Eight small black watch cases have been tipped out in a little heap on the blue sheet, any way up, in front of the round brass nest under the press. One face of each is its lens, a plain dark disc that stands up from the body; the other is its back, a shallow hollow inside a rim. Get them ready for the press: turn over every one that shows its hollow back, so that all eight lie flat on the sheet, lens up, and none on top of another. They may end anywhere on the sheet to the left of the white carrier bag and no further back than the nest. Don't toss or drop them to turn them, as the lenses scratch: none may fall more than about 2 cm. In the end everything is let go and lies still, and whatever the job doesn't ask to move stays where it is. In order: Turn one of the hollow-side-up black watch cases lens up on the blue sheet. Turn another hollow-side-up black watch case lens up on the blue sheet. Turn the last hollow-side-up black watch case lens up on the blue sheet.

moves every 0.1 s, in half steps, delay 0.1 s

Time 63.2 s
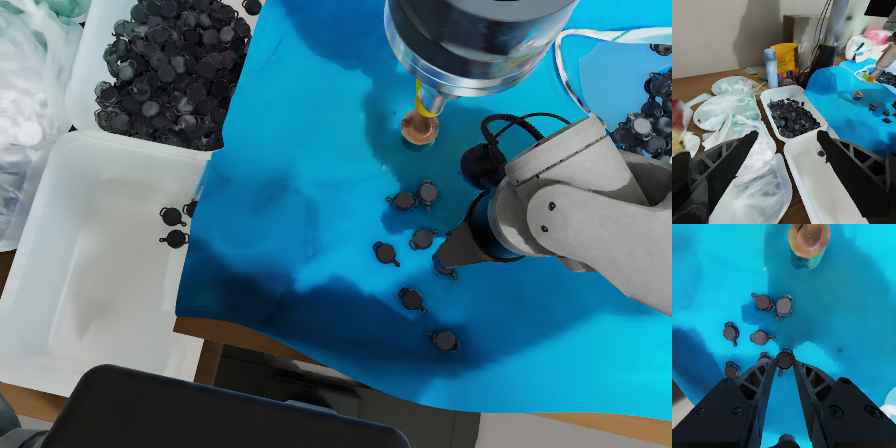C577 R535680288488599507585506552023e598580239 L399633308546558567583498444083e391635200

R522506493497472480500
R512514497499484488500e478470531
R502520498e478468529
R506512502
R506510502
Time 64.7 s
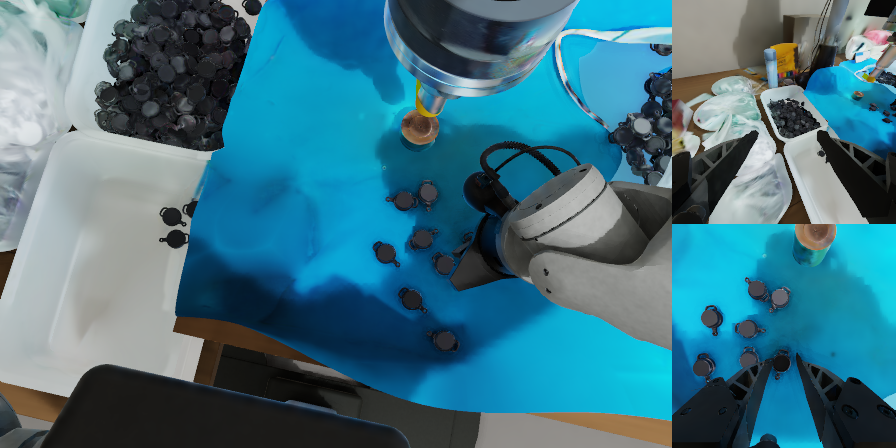C577 R539685288488597522579496561035e597572237 L399633308546558567583498444083e391635200

R498502492525508521500
R498502492525508521500
R498500494527508523500
R498502494525508523500
R498502496525508523500
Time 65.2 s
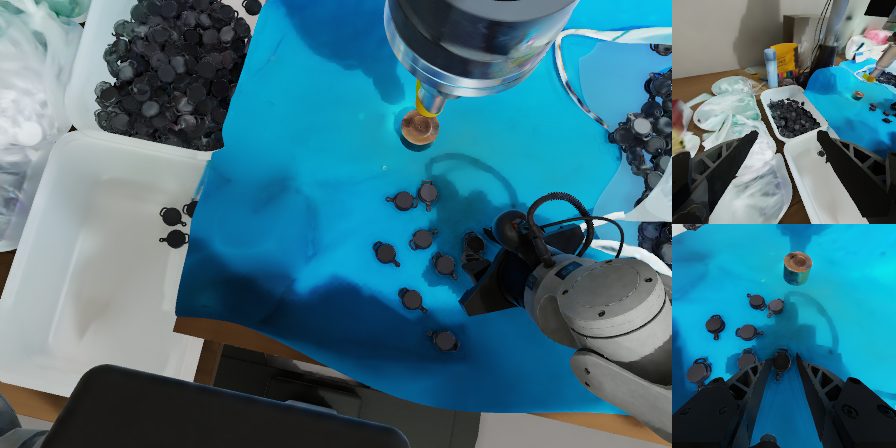C577 R539685288473584547584496555035e604583214 L399633308546558567583498444083e391635200

R498500500527508523500
R506500500529508518500
R507508490525508517500
R503508490525506519500
R503512490513504511500
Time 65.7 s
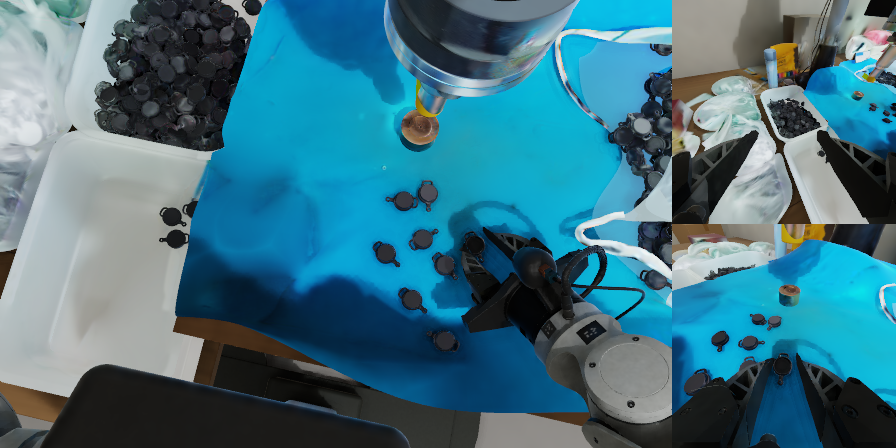C577 R538684289463562569587499548035e604585206 L399633308546558567583498444083e391635200

R506514492
R500504498500500500495
R498502498500500500495
R500502498500500500492
R500500498500498500492
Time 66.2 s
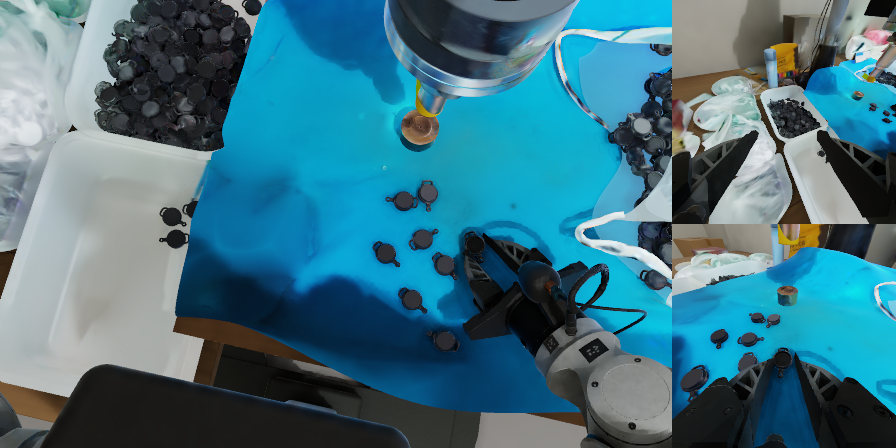C577 R539685288462559572588500547030e603588204 L399633308546558567583498444083e391635200

R500496500500498500492
R500492500500500500493
R498480500500500500494
R498472500500500500495
R498468500500500500506
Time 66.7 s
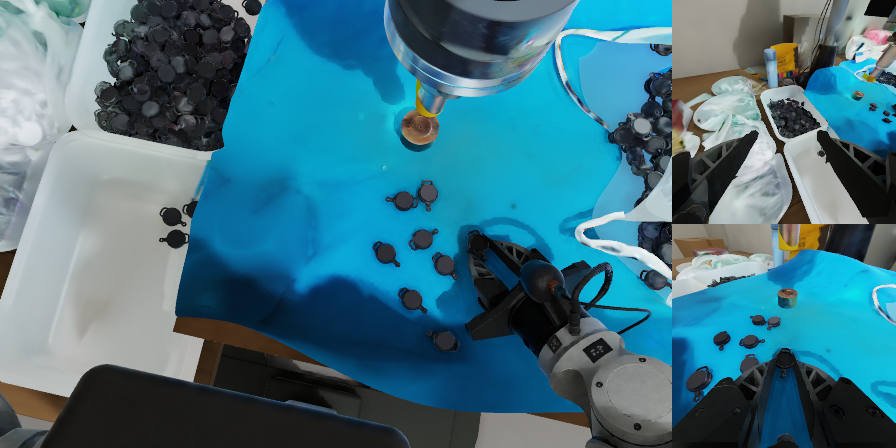C577 R539683288462559571588500547024e604584207 L399633308546558567583498444083e391635200

R498478500
R498490500
hold
hold
hold
